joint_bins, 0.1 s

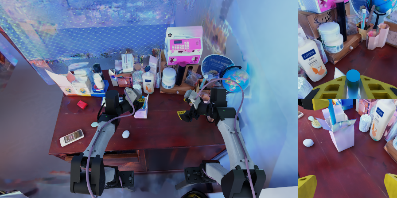R joints -3 67 59 -43 -49 -42, 290 -131 237, 45 73 -52, 85 -53 -2, 79. L joints -8 76 47 4 45 18, 352 71 225, 53 -79 -30, -83 -56 0, 14. Camera -97 50 974, 51 -2 -86, -5 -100 -1

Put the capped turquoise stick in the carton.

128 128 128 128 128 128 216 128 128 126 130 128 128 0
